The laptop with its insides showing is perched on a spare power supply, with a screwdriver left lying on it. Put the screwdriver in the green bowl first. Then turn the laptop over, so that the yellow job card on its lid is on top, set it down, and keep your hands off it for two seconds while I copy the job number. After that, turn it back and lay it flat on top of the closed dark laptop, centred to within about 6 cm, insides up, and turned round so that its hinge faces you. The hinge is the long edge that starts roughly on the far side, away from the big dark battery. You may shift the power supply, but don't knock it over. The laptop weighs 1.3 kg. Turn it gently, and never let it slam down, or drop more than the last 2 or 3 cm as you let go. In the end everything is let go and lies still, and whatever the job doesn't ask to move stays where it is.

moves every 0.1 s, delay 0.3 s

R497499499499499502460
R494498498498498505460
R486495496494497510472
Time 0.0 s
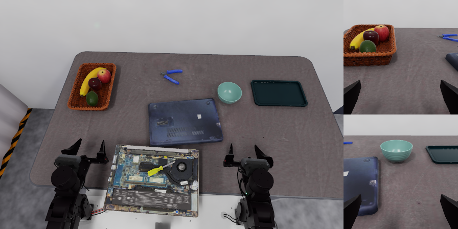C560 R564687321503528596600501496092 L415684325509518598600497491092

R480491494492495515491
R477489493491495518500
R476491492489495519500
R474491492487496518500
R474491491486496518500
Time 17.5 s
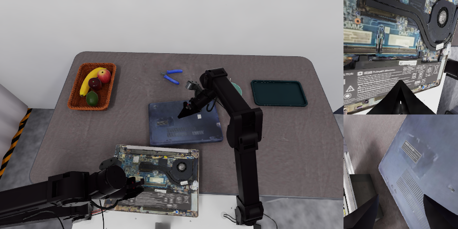C560 R503691354430563465540574554051 L471678276558581509580441511000

R485496489497497511500 L497507483494497509500
R488495491498498509500 L496507487497497508500
R488495491498498509500 L495507486498498508500
R488496491497498509500 L495508486498498508500
R489496492497499509500 L495508489498498507500
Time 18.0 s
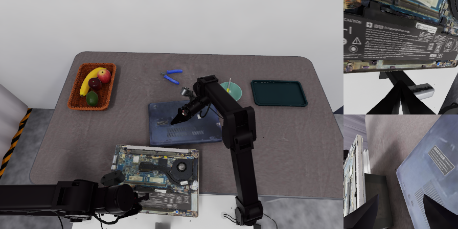C560 R495692348424549458522581555051 L470679263547588496587454519000

R491496493497499507500 L496507492499498506500
R493495494498499506500 L497506494500498506500
R493495494498499506500 L497506495500499506500
R493495494497500506500 L497505496500499505500
R493495494497500505500 L497505495500499505500
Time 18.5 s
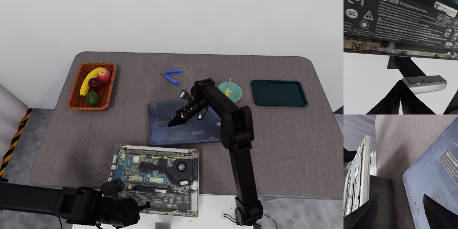C560 R491693345421542455513583555051 L469681256540591492590462522000

R493495495497500505500 L497505495500499505500
R495495497498500504500 L497505498500499504500
R497495497498500503500 L498504501501499503500
R498495498498500503500 L498504501501499503500
R498495498497500502500 L498504501501499503500
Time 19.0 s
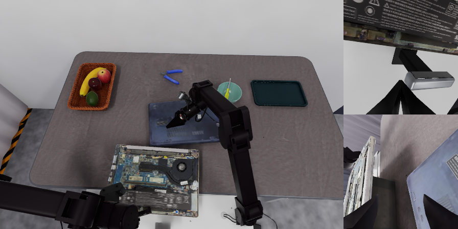C560 R489693344420539454509583555051 L468682253537593491591466523000

R498495498497501502500 L498504502501500503500
R498495498 L498504502501500503500
R499497499 L498502501
R499496500
R499497500
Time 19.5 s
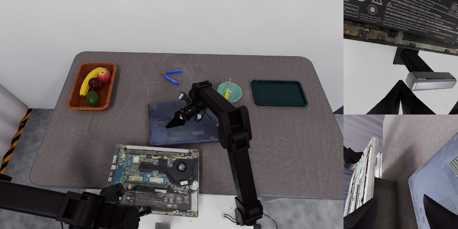C560 R489693343419536453507584553051 L468682253535593491592468524000

R500498500
hold
hold
hold
L500509501
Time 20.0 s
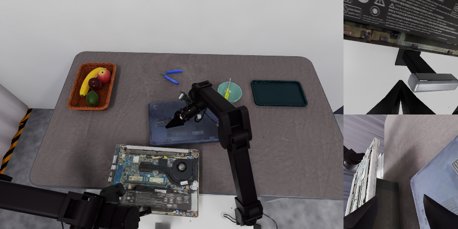C560 R489692343419536453507585553051 L468683253534594491592469523000

L501518502
L501527503500498499500
L502529503500497499500
L503520508500495499500
L503510512500493498500
L503503514500492499500
L501502514499492500500
